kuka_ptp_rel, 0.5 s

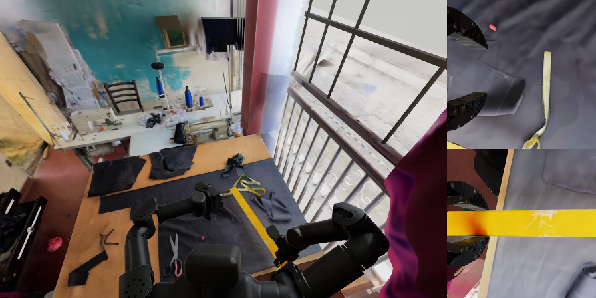R joints 31 -129 6 -143 -123 25 -34, 202 -321 100, 2 -9 -100, 46 -88 9, 47. L joints -77 26 -90 -93 166 -23 83, 463 42 120, 0 0 -100, 70 -71 0, 76. Camera -73 -50 1246, 69 2 -72, -1 -100 -3

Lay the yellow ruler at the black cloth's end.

R: PTP_REL {A1 11.40, A2 -2.15, A3 -15.17, A4 1.46, A5 -5.89, A6 -1.19, A7 -1.51}
R: GRIP(1.5)
